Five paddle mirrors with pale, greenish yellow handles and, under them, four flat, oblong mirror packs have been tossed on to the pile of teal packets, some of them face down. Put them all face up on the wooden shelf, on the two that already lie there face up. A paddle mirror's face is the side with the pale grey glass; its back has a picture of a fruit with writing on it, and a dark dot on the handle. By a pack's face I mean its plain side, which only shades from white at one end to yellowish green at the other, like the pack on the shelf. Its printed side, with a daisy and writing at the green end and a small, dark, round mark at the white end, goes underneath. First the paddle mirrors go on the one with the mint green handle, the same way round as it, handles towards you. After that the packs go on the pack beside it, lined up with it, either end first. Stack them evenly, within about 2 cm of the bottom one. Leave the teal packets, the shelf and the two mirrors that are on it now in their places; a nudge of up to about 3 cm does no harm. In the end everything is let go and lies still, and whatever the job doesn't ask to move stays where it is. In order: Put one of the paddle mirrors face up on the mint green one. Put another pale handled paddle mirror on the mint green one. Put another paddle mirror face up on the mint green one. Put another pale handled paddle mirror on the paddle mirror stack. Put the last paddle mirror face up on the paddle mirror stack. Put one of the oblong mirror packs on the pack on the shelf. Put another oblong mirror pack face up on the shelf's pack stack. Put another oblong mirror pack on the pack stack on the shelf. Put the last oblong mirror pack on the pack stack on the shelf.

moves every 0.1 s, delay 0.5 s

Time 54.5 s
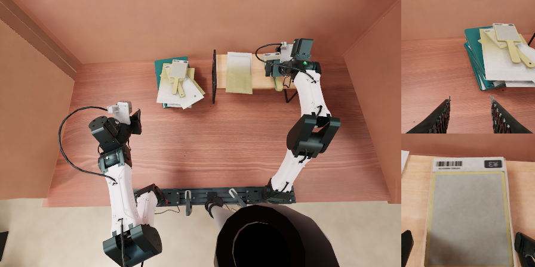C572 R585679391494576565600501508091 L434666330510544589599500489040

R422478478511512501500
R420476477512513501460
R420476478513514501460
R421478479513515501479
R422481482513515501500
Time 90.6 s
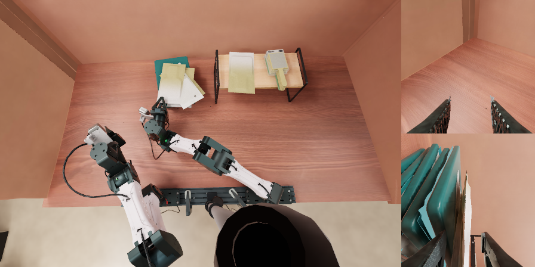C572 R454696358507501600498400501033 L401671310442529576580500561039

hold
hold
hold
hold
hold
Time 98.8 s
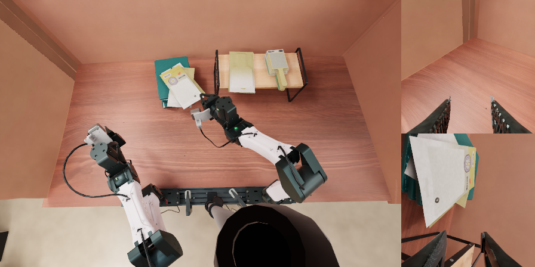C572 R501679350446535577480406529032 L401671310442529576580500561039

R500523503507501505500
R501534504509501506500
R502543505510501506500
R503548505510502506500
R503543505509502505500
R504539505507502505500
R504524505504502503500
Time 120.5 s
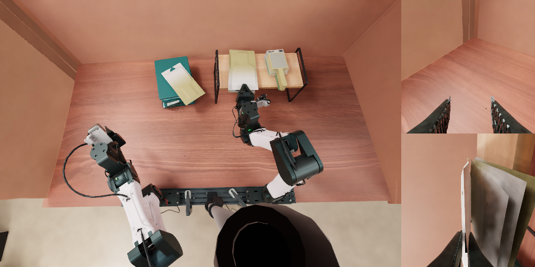C572 R549680366506508600501600492006 L401671310442529576580500561039

R499495502
R499495502
R499496501
R500498501
hold
hold
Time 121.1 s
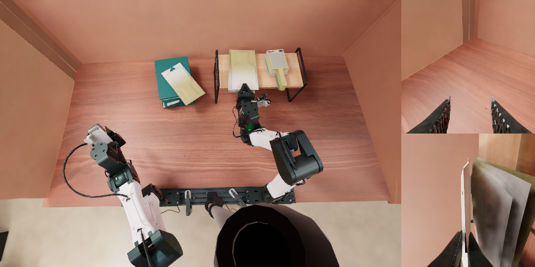C572 R549679367506507600501600493006 L401671310442529576580500561039

hold
hold
hold
R500499501494500500519
R500498501488500500519
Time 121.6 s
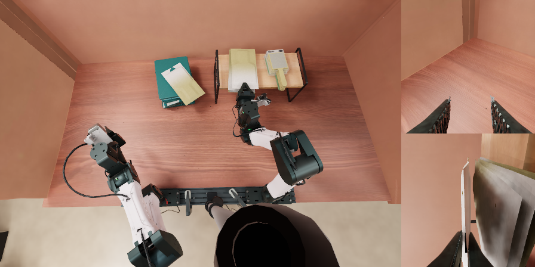C572 R549678367506506600500600494006 L401671310442529576580500561039

R501491501480500502514
R501486500474500505500
R501484500473501507500
R500483500476502508500
R498482494486502508500
R497482488495501507500
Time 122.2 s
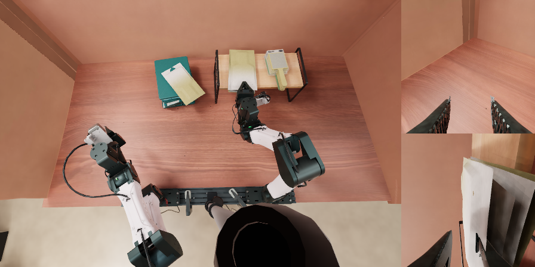C572 R548680368506518598504598482023 L401671310442529576580500561039

R492489477499499505500
R487488470501497504500
R470492468503491502500
R453501468503484501500
R435508473504478500500
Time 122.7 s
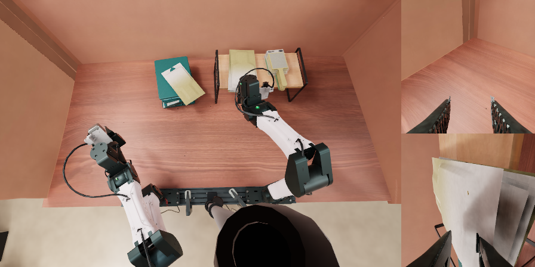C572 R549678368506555584501584445024 L401671310442529576580500561039

R426511475504473499500
R419514477505470499500
R417524477504468498500
R423541478501469496508
R429549477500471495508
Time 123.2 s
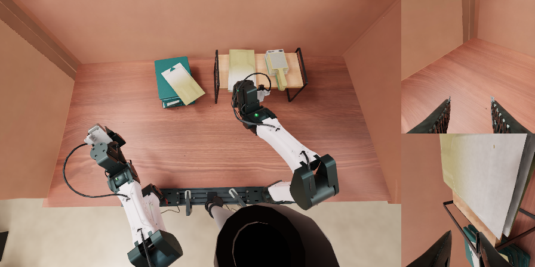C572 R538672361495548587502588452024 L401671310442529576580500561039

R447545479499477495500
R462540480498483495500
R480530484497489496500
R490524487496493496500
R496520488496496496500
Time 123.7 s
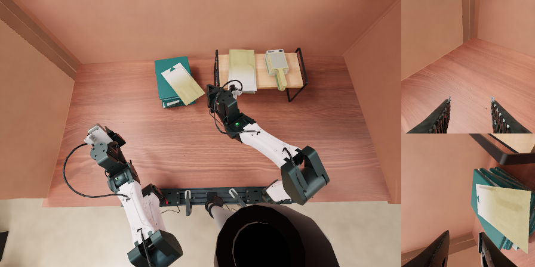C572 R506671357460533585512594469029 L401671310442529576580500561039

R498519489497497496500
R498519489497498496500
R498519490496498496500
R498516491497498497500
R500511494498499498500
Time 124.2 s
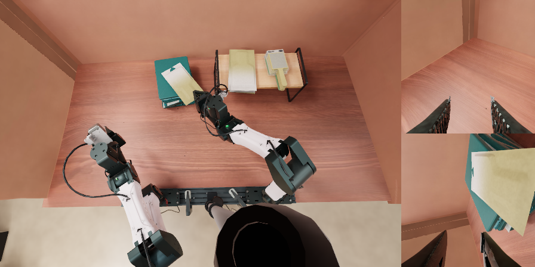C572 R494677354447532578518595473031 L401671310442529576580500561039

R501508497
R500503499
hold
hold
hold
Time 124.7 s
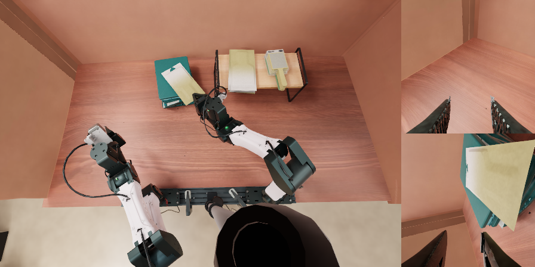C572 R493681352446535577520594472031 L401671310442529576580500561039

R500505500502500501500
R499510501504500503500
R497522502507500505500
R497531502510501507500
R497539502511501507500
R498544502511501507500
R499540503510501506500
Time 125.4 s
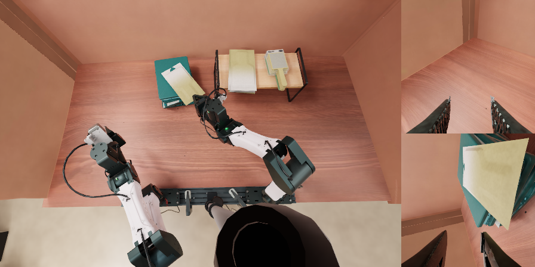C572 R493682352445533577520594473031 L401671310442529576580500561039

R499535503508502505500
R500521502505502503500
R500509503504502502500
R499496507504502502500
R498492509503502502500
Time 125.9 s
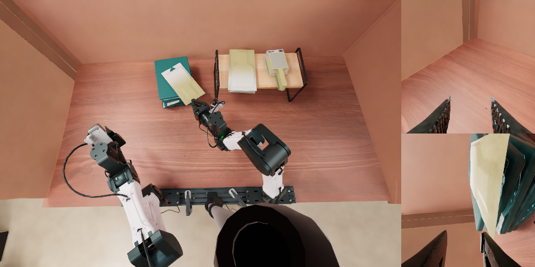C572 R491694353441510580506599492031 L401671310442529576580500561039

R493490515503502502500
R489488521503502502500
R488489525502502502500
R488489525502502502500
R491489521503502502500
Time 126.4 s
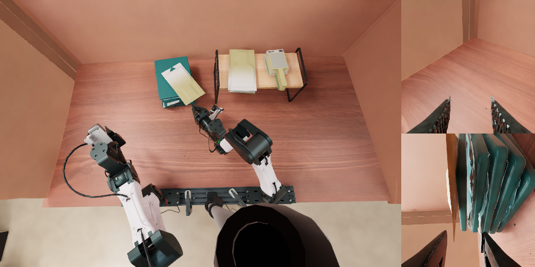C572 R491704352441505581504600496031 L401671310442529576580500561039

R494489517503502502500
R498491512502502502500
R500492510502502502500
R500492509502502502500
R500492509502502502500
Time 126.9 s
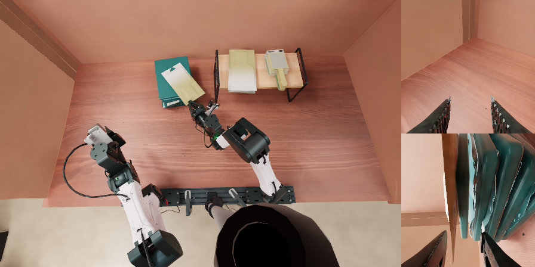C572 R486703358441505581504600497031 L401671310442529576580500561039

R500491509502502502500
R501491509502502502500
R501493507
R502496505
R502498503
R502500502
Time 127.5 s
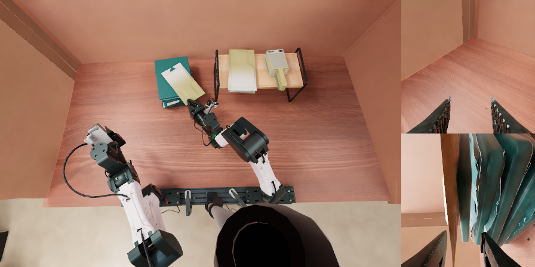C572 R485703359441504581503600497031 L401671310442529576580500561039

R502500502500501500469
R502500502500500500469
R502500501500500500490
R502503500
R501502500
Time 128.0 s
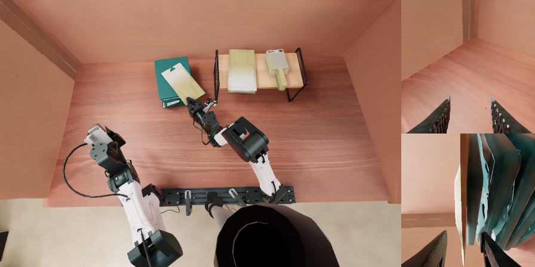C572 R484701360441502581502600499031 L401671310442529576580500561039

R501502499
R501502499
R501502499
R500502499
R500502499
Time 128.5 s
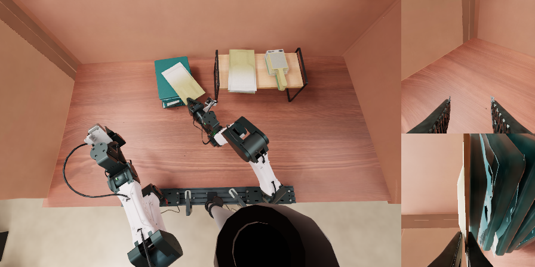C572 R484700361442502581501600499005 L401671310442529576580500561039

R500502499
R500502499
R501502499
R501502499
R501502499
R501502499
R501502499
R501502499
R501502499
R502495497
R503488496
R505471492
R506455490
R506436490
R504420491504500504496
R506410496507501506496
R508405499509503507496
R525413505508510507496
R539417510508516506496
R558424516509523507496
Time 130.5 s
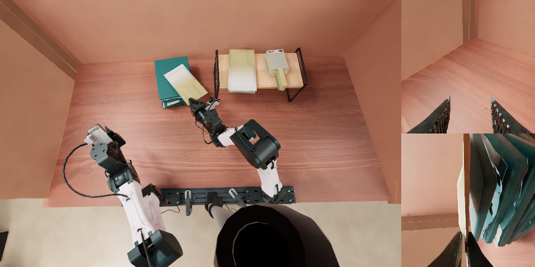C572 R487694358442511581508599492005 L401671310442529576580500561039

R570432517510527507496
R579450516508531505496
R583467514505532504496
R579479512504531503496
R574484510505529504496
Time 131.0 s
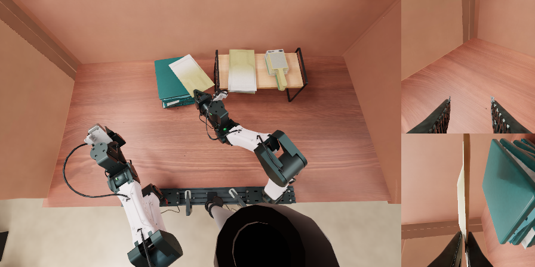C572 R496674359450513586509599490005 L401671310442529576580500561039

R558493506506524504496
R545500504507519504496
R526509502505512504496
R513522501502506502496
R504521500502503502496
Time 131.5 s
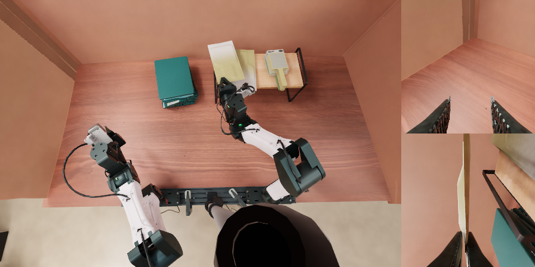C572 R526667366486511598506599490005 L401671310442529576580500561039

R500514500503502503496
R500502501504501503496
R500494501504501503496
R499493500503501502496
R499492500503501502496
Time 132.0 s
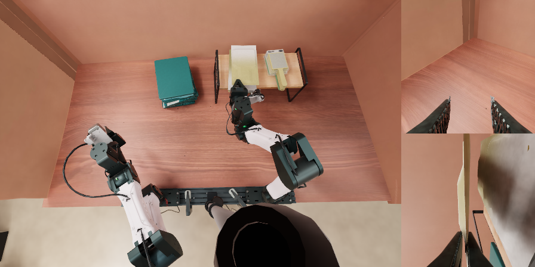C572 R541675368505508600504600491005 L401671310442529576580500561039

R499492500503501502496
R499492500503501502496
R499492501503501502496
R499494501
R498495500
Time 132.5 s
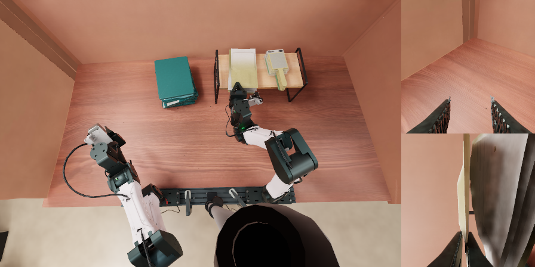C572 R541678368505508600503600492005 L401671310442529576580500561039

R497496501
R498496501
R499496501
R499496501
R499497501
R499497501
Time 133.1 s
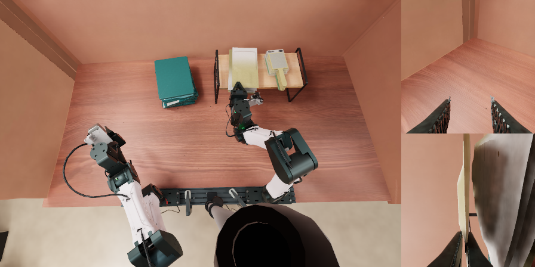C572 R542677368507506600502600494005 L401671310442529576580500561039

R499497501
R499497501
R499497501
R499497501
R499497501
R499498501
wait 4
R498500500
R496500500
R494500499
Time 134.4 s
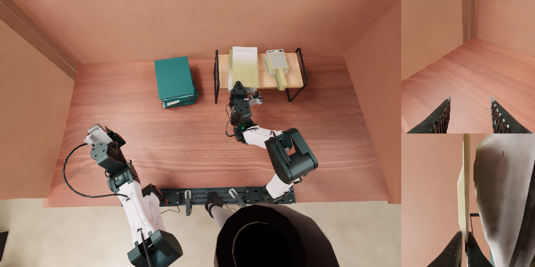C572 R542677368507505600501600495006 L401671310442529576580500561039

R492501499
R494502499
R496503500
R499504500
R499504499
R499504499
R499503499
R500503500497500500519
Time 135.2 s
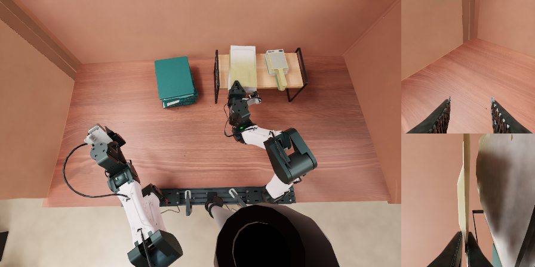C572 R539676368506504600501600496006 L401671310442529576580500561039

R500502500496500500519
R500498501487500501514
R501491502479500503500
R502487501473500505500
R501485501472500508500
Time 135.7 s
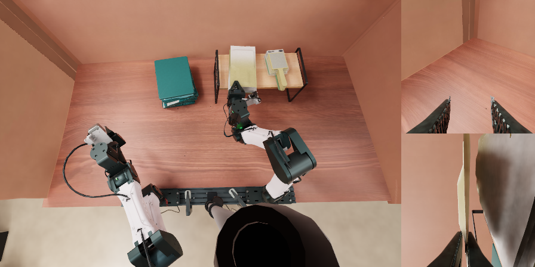C572 R539676368507505600501600495008 L401671310442529576580500561039

R500483499478500510500
R500482498485501511500
R500482489493501509500
R500484481499501507500
R501482466501500505500
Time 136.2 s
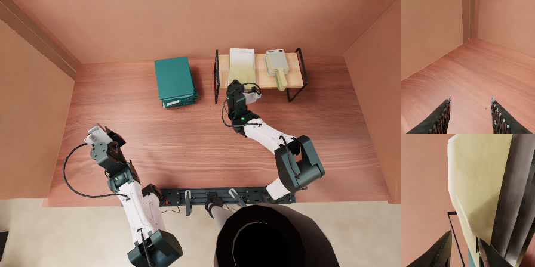C572 R538679369509537592506592462023 L401671310442529576580500561039

R501479453501500503500
R500479446
R502478448
R505482456500503500540
R507486463500504500540
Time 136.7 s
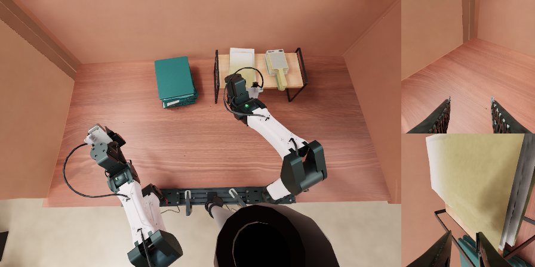C572 R538674366507555583500584445024 L401671310442529576580500561039

R508495475500504500540
R509501485500503500529
R510506491499503499517
R509508492498502498500
R508508492498502498500
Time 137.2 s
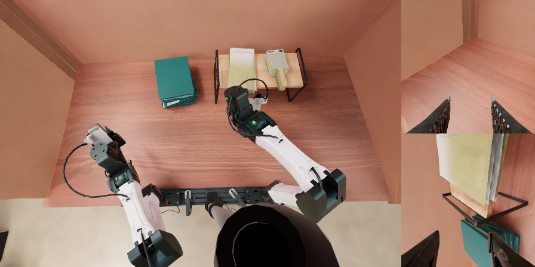C572 R535663347503554584499584446054 L401671310442529576580500561039

R508508492498501498500
R506505494
R503502497
R502501499
R501502499
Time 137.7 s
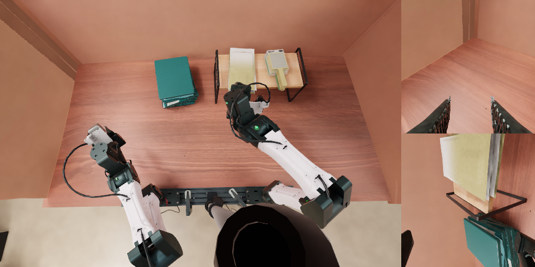C572 R536661344504553585497585447091 L401671310442529576580500561039

hold
hold
hold
hold
hold
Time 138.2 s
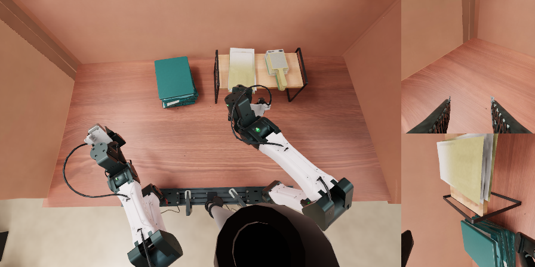C572 R537662343505554584498584446091 L401671310442529576580500561039

hold
hold
hold
hold
hold
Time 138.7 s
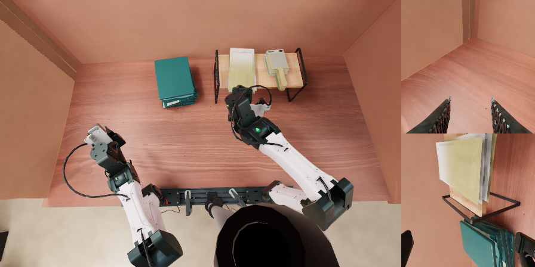C572 R537663342506554584498584446091 L401671310442529576580500561039

hold
hold
hold
hold
hold
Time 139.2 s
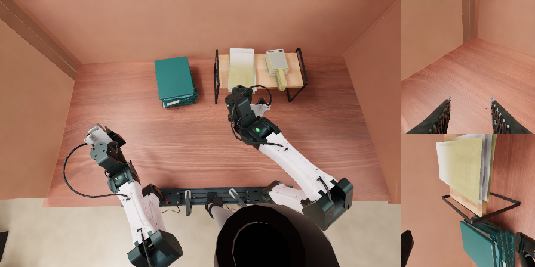C572 R537663342506554584498584446091 L401671310442529576580500561039

done
